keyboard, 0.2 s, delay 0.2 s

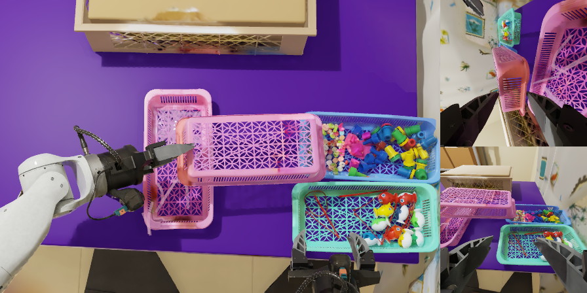R 188 1201 95, 1 59 80, 100 1 -2, 79. L -69 1218 259, 87 37 33, -39 92 -1, 52. Camera 1343, 0 98 21, 100 0 0

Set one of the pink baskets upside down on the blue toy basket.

L> d29 f1 w4 e1 x16
